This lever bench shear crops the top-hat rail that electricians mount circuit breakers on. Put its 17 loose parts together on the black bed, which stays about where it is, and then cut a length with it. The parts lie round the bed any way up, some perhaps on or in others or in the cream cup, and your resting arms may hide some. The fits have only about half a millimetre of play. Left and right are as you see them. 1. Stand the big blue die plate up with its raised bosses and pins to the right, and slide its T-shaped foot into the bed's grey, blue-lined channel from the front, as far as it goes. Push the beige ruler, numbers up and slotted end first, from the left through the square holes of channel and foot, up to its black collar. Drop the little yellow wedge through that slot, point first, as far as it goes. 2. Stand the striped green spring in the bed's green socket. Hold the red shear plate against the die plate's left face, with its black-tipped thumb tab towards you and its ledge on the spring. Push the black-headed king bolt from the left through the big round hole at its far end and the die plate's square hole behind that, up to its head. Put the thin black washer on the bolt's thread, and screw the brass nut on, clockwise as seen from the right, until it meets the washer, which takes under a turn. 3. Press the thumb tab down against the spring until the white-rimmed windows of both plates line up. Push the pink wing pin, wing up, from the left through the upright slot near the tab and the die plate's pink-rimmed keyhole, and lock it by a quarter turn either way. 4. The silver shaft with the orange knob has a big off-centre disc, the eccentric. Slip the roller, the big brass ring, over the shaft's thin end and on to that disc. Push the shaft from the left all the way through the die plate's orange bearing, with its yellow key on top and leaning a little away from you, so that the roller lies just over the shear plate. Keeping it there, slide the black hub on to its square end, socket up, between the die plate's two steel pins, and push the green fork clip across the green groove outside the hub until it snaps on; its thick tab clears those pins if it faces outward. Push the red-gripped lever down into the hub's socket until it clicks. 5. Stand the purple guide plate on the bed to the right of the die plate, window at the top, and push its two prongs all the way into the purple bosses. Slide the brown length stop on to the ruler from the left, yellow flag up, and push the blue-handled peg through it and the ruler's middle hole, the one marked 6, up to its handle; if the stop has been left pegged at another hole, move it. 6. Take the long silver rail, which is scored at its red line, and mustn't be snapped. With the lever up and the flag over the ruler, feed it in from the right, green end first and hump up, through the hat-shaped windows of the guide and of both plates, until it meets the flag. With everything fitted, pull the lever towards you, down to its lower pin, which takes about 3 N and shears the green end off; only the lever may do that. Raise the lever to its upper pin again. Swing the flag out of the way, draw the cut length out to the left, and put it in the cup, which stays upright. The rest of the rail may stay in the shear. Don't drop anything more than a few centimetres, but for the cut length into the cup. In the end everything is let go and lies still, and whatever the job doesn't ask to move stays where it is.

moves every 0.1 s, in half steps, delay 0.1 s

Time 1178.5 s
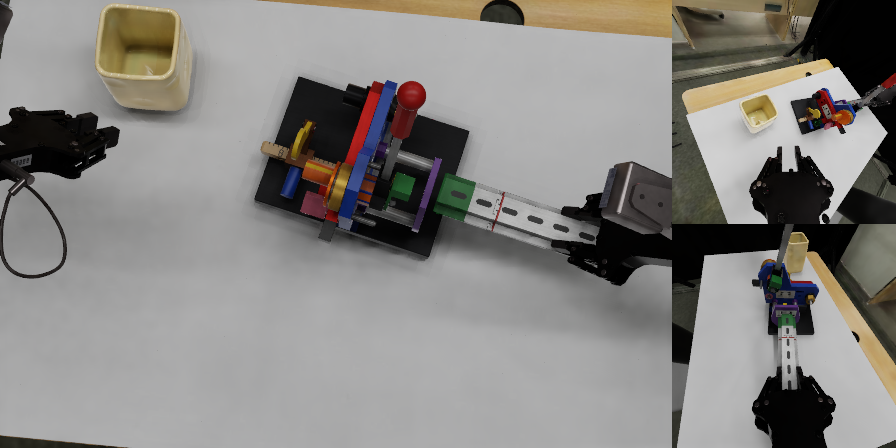C579 R551749296435572523532499595026e618648225 L444730317559570541578467446022e367661221

hold
hold
R494504501
R488504504500498502490
R492502501
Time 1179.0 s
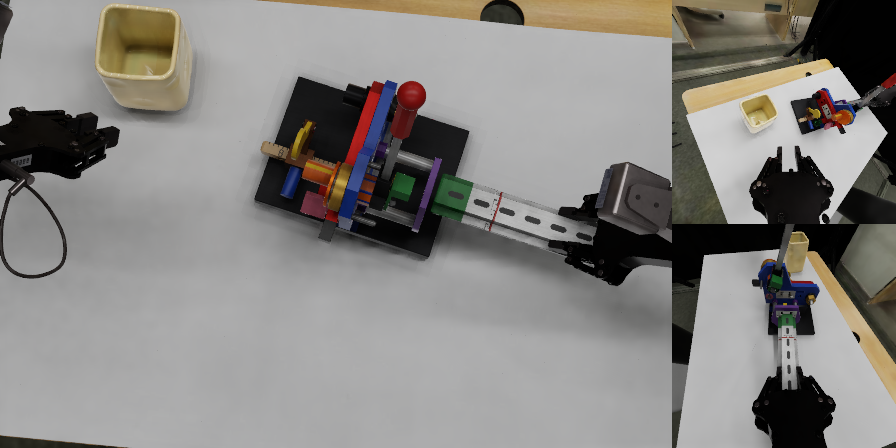C579 R550750296434572522531499595026e618648226 L444730317559570541578467446022e367661221

hold
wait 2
R498500500
R494500503
R492500503
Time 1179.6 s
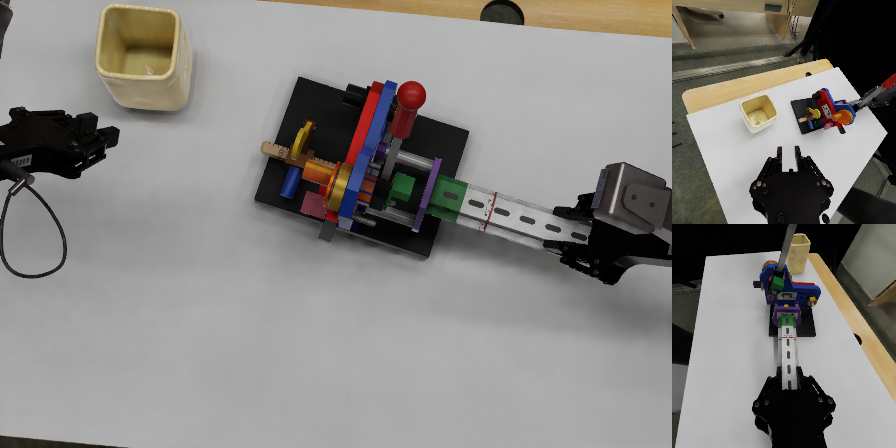C579 R550750297434572522531499595026e618649227 L444730317559570541578467446022e367661221

R492498503
R490498503
R486498504
R483498507
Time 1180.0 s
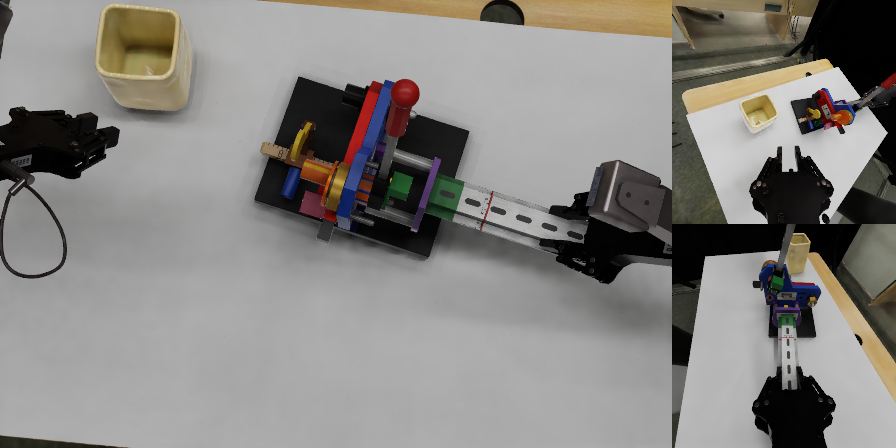C579 R548750297434572522531499595026e618649227 L444730317559570541578467446022e367661221

R482498505
R484498504
R485498506
R483498507
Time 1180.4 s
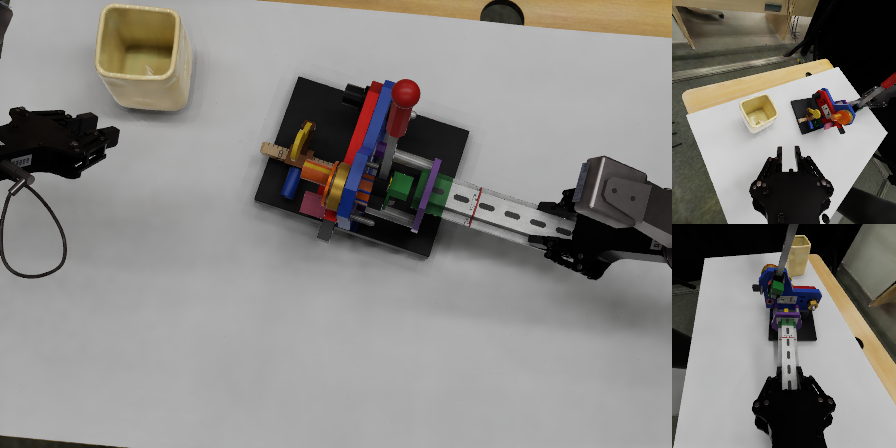C579 R546750298434572522531499595026e617650229 L444730317559570541578467446022e367661221

R483498507
R485498506
R484498504
R484500504
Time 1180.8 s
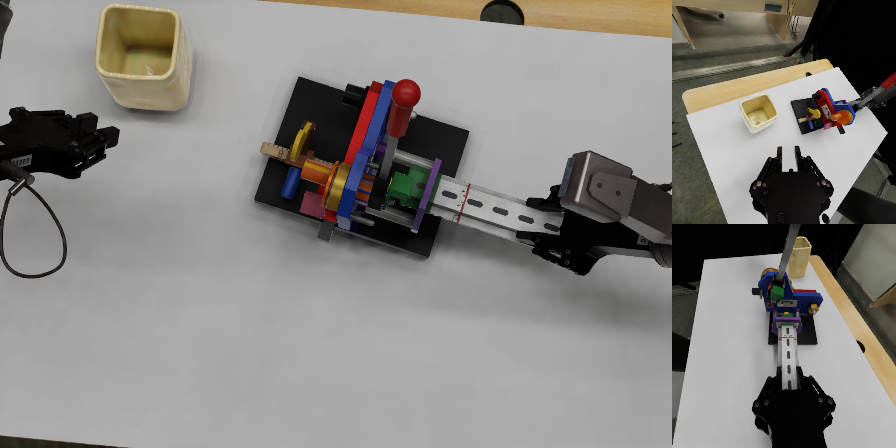C579 R543750299434572522531499595026e616650230 L444730317559570541578467446022e367661221

R485500506
R485498506
R485498506
R485498506
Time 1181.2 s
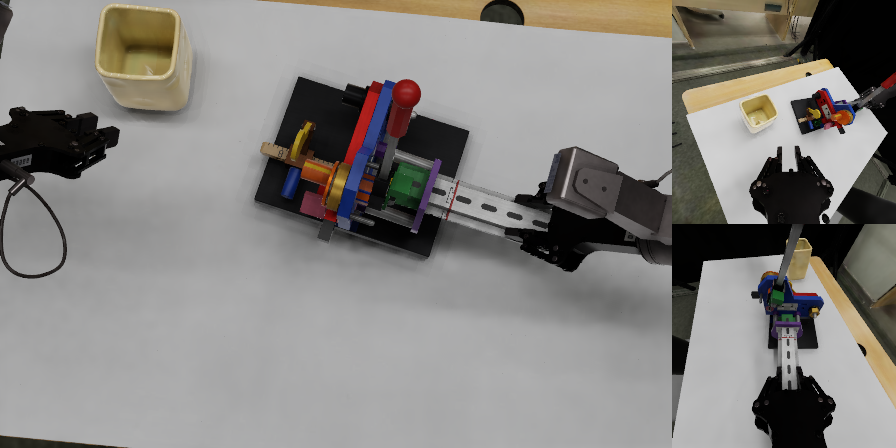C579 R540750300434572522531499595026e616651232 L444730317559570541578467446022e367661221

R485498506
R485500506
R487500506
R488498504
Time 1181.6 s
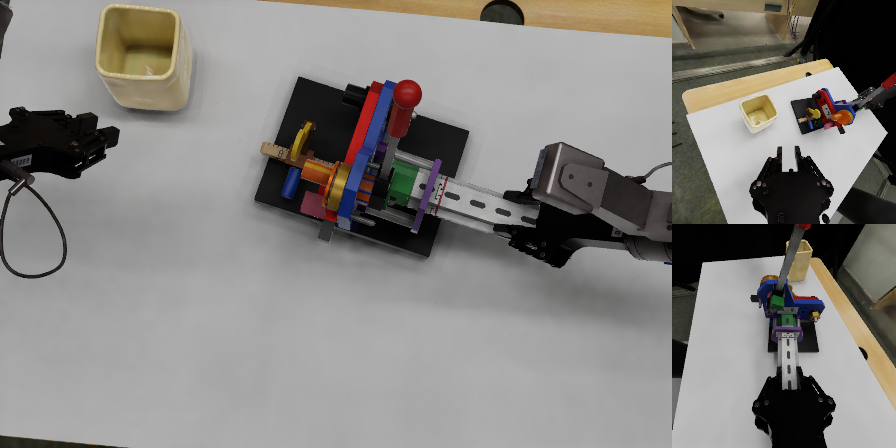C579 R537750301434572522531499595026e615651233 L444730317559570541578467446022e367661221

R490498503
R494498503
hold
hold
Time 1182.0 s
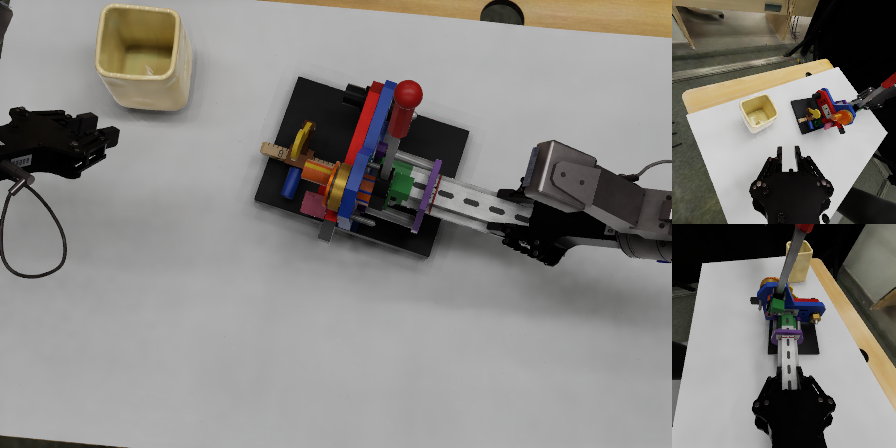C579 R536750301434572522531499595026e614652234 L444730317559570541578467446022e367661221

hold
R492500503
R487500506503500504490
R488500504
R494500503
R495498505
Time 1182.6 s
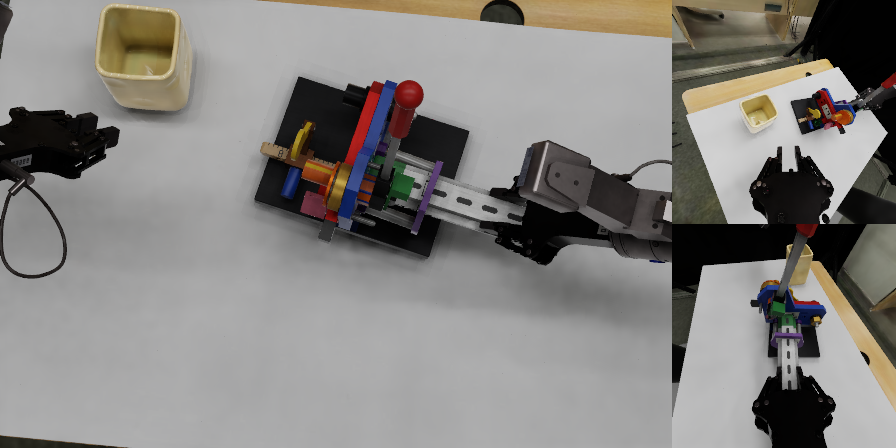C579 R534750301433571522531499595026e614652235 L444730317559570541578467446022e367661221

R495500505
R493500505
R490498503
R490498503
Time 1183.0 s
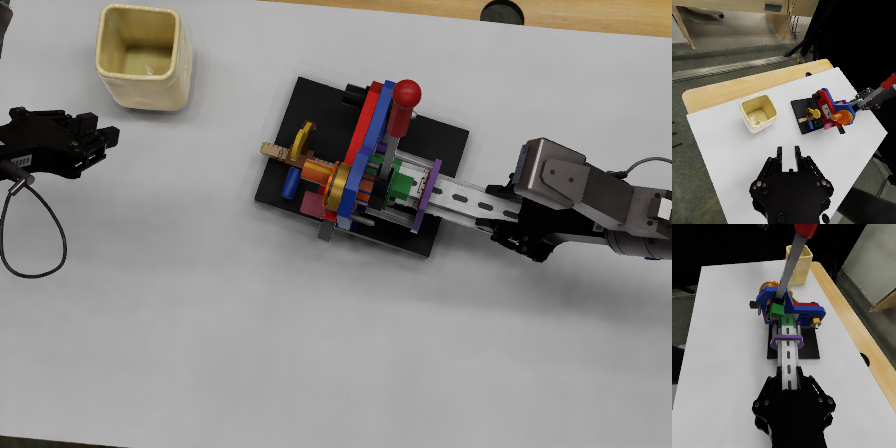C579 R533750302433571523531499595026e613653235 L444730317559570541578467446022e367661221

R486500504
R484500504
R486500504
R486500504
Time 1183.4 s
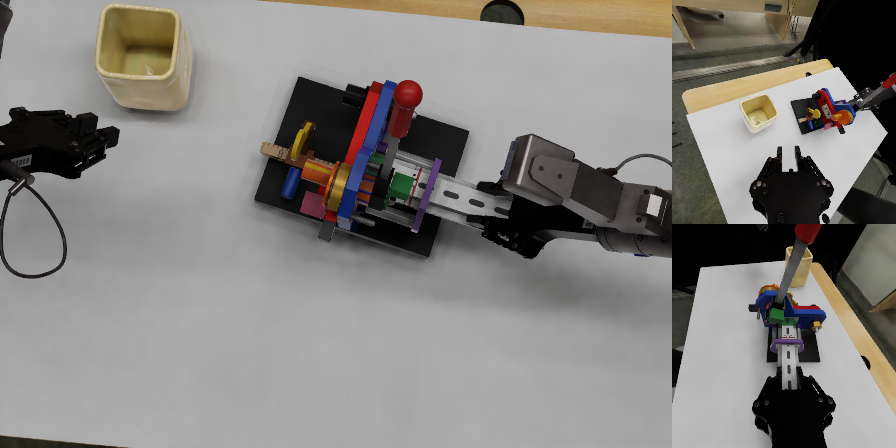C579 R531750303433571523531499595026e613653237 L444730317559570541578467446022e367661221

R486500504
R486500504
R486500504
R488500504
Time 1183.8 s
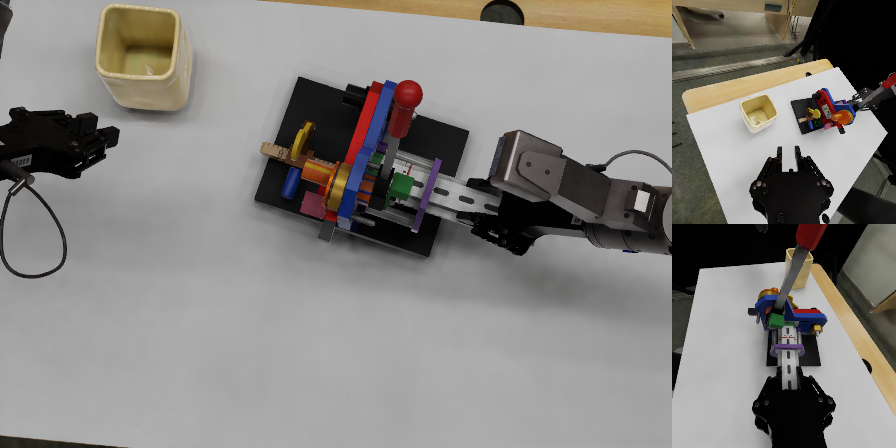C579 R528750304433571523531499595026e612654238 L444730317559570541578467446022e367661221

R490498503
R492500501
R494500501
hold
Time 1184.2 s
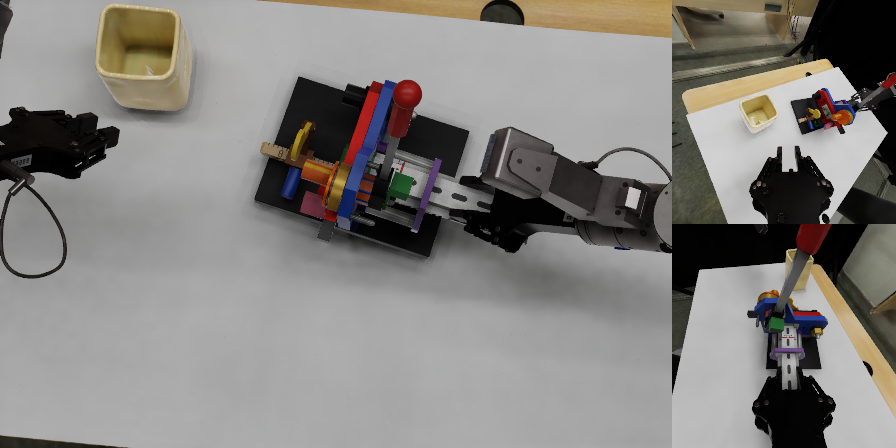C579 R527750304433571523531499595026e611654239 L444730317559570541578467446022e367661221

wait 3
R500498498
R500498498500500498514
R500498498500500498508
R500498500500500500506
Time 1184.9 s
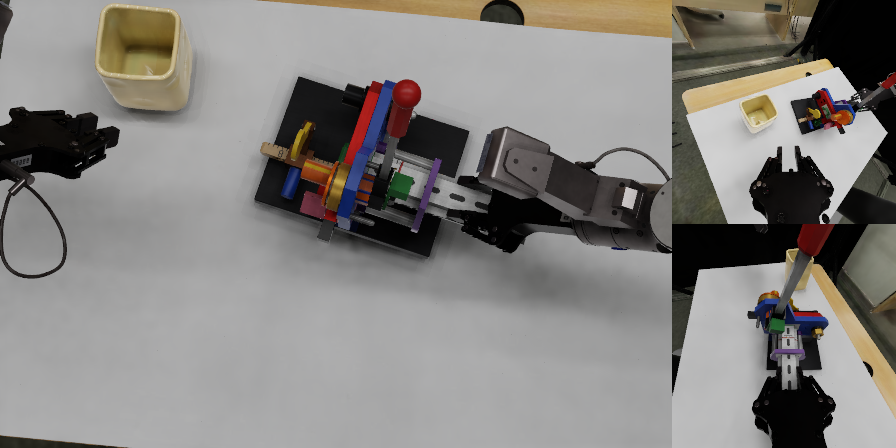C579 R526750304433571522531499595034e611654239 L444730317559570541578467446022e367661221

R504502501
R504502501
R504502501
R518502497
R527500494
R529502492
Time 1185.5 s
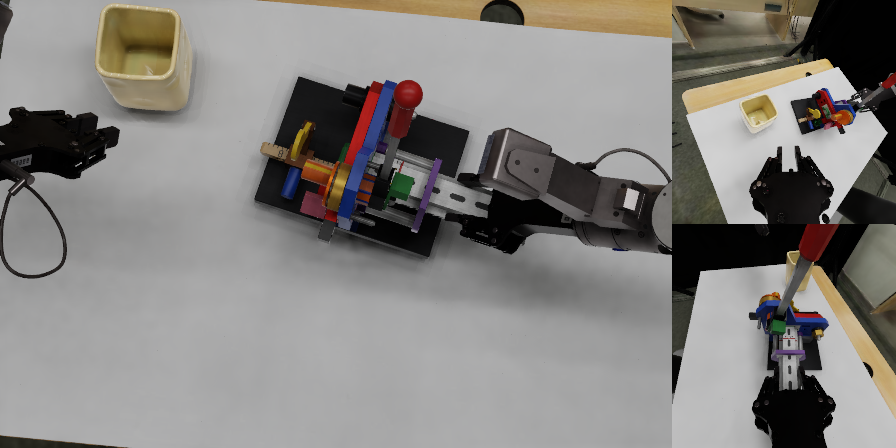C579 R528750303433571523531499595034e612653238 L444730317559570541578467446022e367661221

R518502495
R514502496
R517502493
R519502493
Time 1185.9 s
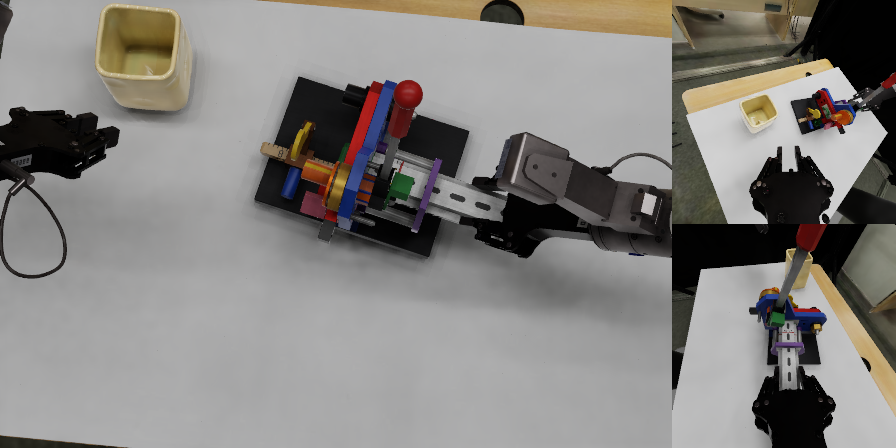C579 R531750302433571523531499595034e613653236 L444730317559570541578467446022e367661221

R519502493
R518502495
R516502496
R510502497500500498467
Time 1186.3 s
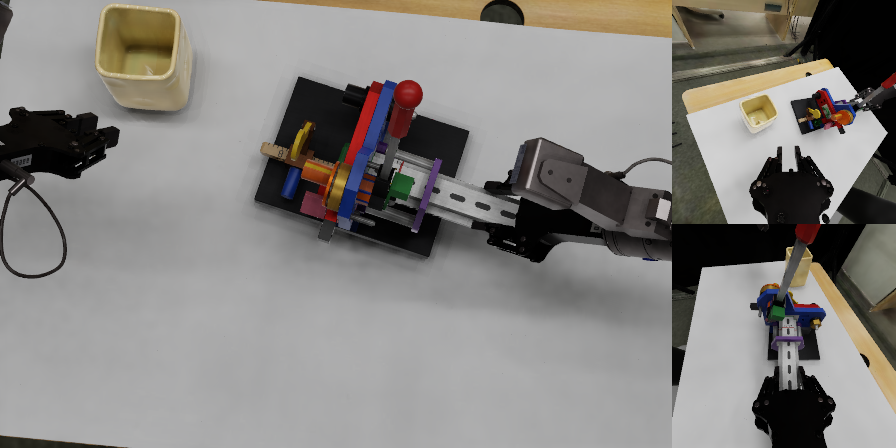C579 R533750302433571523531499595034e614652235 L444730317559570541578467446022e367661221

R506502499500500498467
R504502499500500500475
R504502499500500500475
R504502499500500498475
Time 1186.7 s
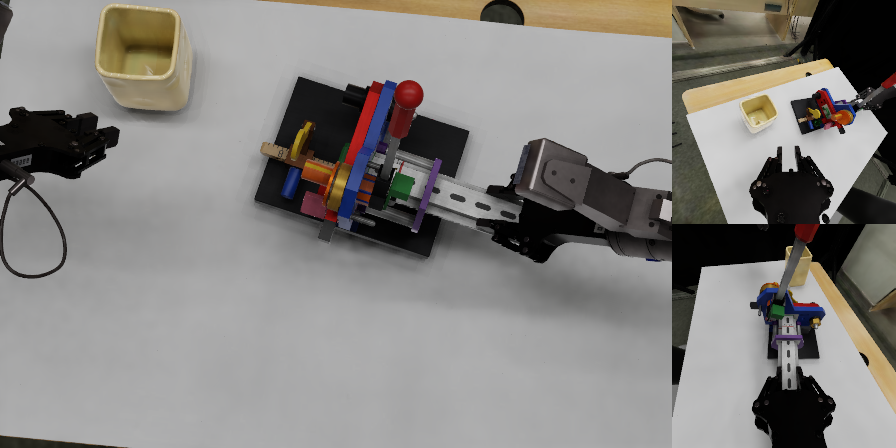C579 R534750302433571523531499595026e614652235 L444730317559570541578467446022e367661221

R504502499
R504502499
R504502497
R504502497
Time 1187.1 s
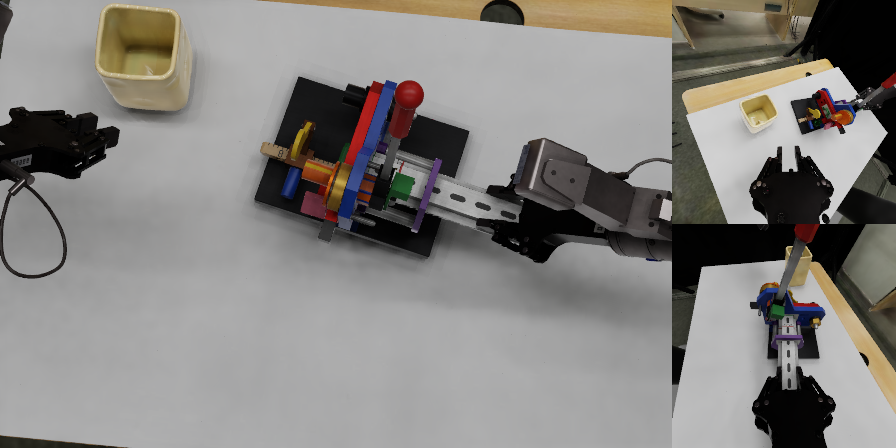C579 R534750302433571523531499595026e614652235 L444730317559570541578467446022e367661221

R504502499
R504502499
R504502499
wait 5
R500502500
R498502500
R494502501
R492502501
R490502503
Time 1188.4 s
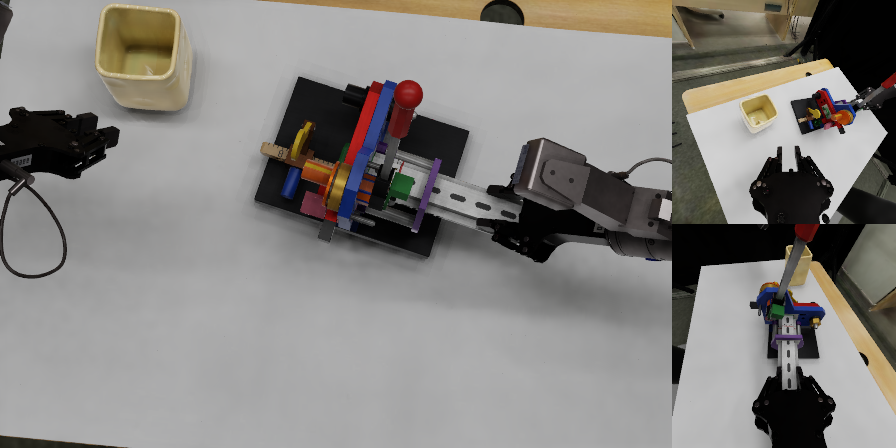C579 R534750302434571523531499595026e614652235 L444730317559570541578467446022e367661221

R500500500
R500500500
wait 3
R500498500
R502498498
hold
hold
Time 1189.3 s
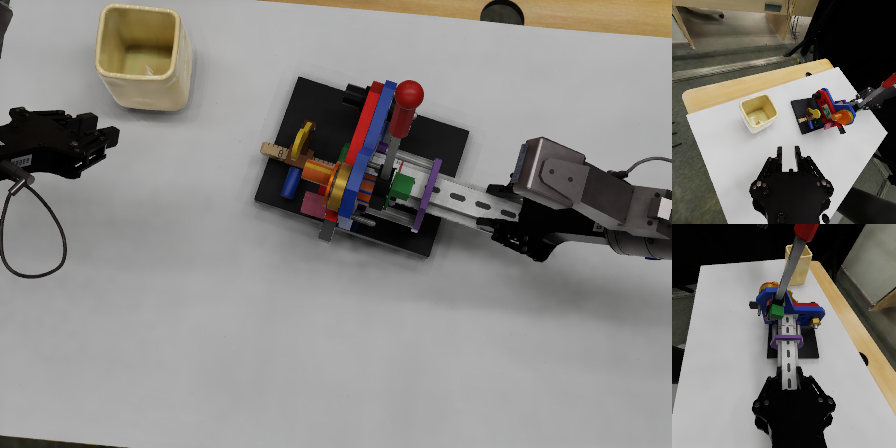C579 R534750302434571523531499595026e614652235 L444730317559570541578467446022e367661221

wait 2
R498498500
R496498501
R492498503
R490498503
R488498504
R486498504
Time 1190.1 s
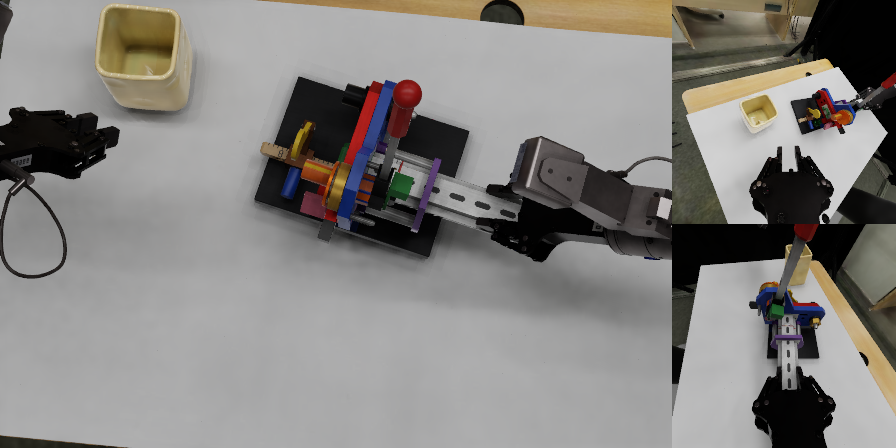C579 R533750302434572523531499595026e614652235 L444730317559570541578467446022e367661221

R486498504
R486498504
R486498504
R484498504
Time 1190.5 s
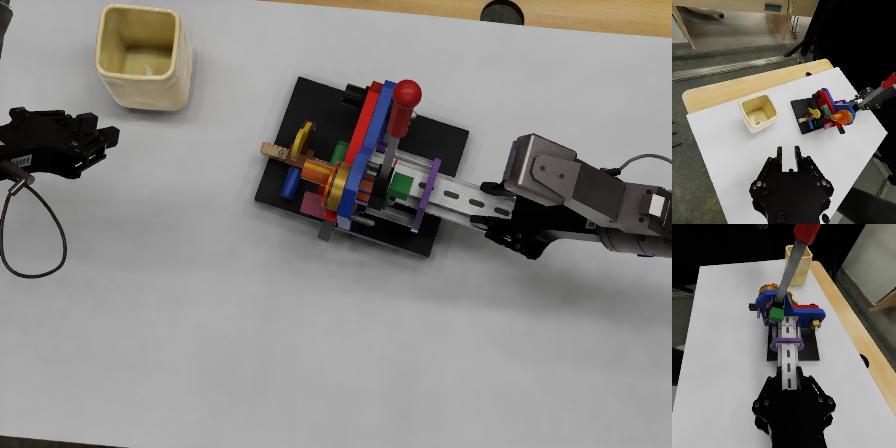C579 R532750303434572523531499595026e613652236 L444730317559570541578467446022e367661221

R484498504
R486498504
R486498504
R486498504
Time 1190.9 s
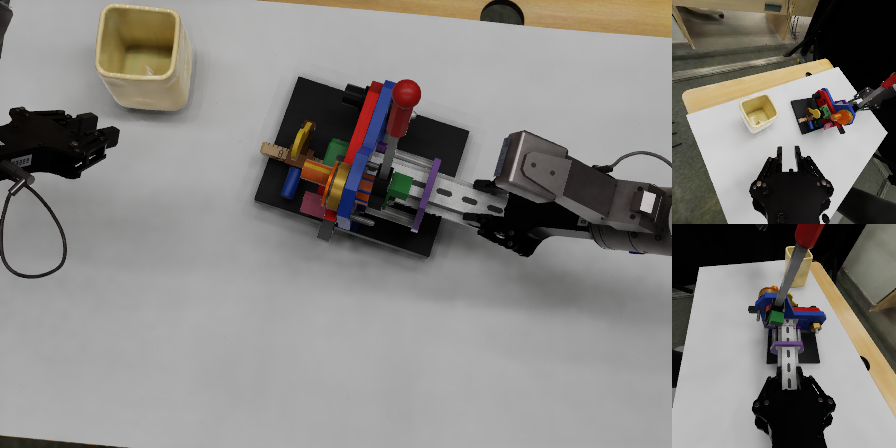C579 R530750303434572523531499595026e613653237 L444730317559570541578467446022e367661221

R486498504
R486498504
R484498504
R484498504
